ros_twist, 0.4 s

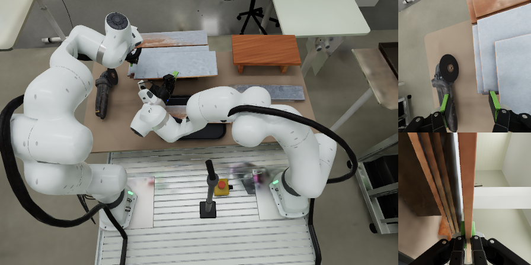R 501 101 168, 87 -49 -2, 2 0 100, 9. L 556 340 212, 32 24 -92, -9 -96 -28, 66. Camera -229 18 1069, 42 -1 -91, -6 -100 -2

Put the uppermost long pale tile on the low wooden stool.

right_twist: {linear: {x: 0.006, y: -0.148, z: 0.015}, angular: {x: 0.00, y: 0.00, z: 0.00}}
right_gripper: {position: 0.000}
left_twist: {linear: {x: -0.073, y: 0.121, z: -0.005}, angular: {x: 0.44, y: -0.21, z: 0.00}}
left_gripper: {position: 0.087}
